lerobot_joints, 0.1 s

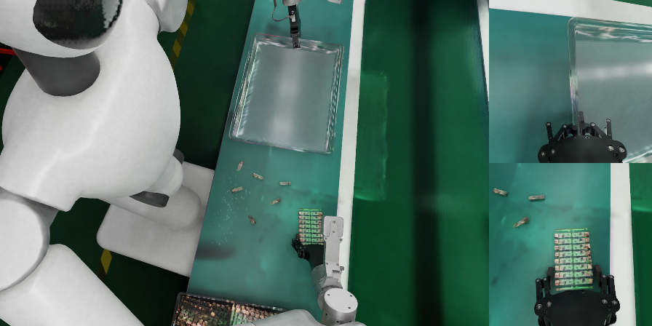R joints 60 24 -83 -53 24 -2 64, 449 -22 14, -18 62 -77, 96 28 0, 70. L joints 3 103 53 -79 -101 20 -35, 248 568 44, 34 -26 -90, 11 -94 31, 3. Camera 308 -167 842, -11 33 -94, 95 32 0
{"right_j1.pos": 60.2, "right_j2.pos": 24.2, "right_j3.pos": -83.1, "right_j4.pos": -53.4, "right_j5.pos": 24.1, "right_j6.pos": -2.0, "right_j7.pos": 64.3, "right_grip.pos": 99, "left_j1.pos": 3.4, "left_j2.pos": 102.8, "left_j3.pos": 53.4, "left_j4.pos": -79.4, "left_j5.pos": -101.3, "left_j6.pos": 19.9, "left_j7.pos": -34.9, "left_grip.pos": 4}

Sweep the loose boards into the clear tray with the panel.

{"right_j1.pos": 60.0, "right_j2.pos": 24.4, "right_j3.pos": -83.1, "right_j4.pos": -53.7, "right_j5.pos": 24.1, "right_j6.pos": -1.9, "right_j7.pos": 64.2, "right_grip.pos": 90, "left_j1.pos": 4.3, "left_j2.pos": 107.5, "left_j3.pos": 61.2, "left_j4.pos": -84.7, "left_j5.pos": -104.7, "left_j6.pos": 12.4, "left_j7.pos": -35.4, "left_grip.pos": 0}
